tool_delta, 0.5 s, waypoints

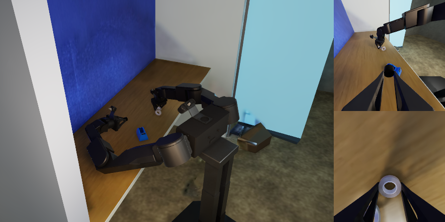R -65 1216 1814, -13 97 20, 83 0 56, 47. L -260 1050 1440, 65 27 71, 74 0 -67, 22. Base. Camera 1230, 0 56 83, 100 0 0

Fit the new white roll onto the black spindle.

R511489441508506495456 L500500500500500500478 B500500500
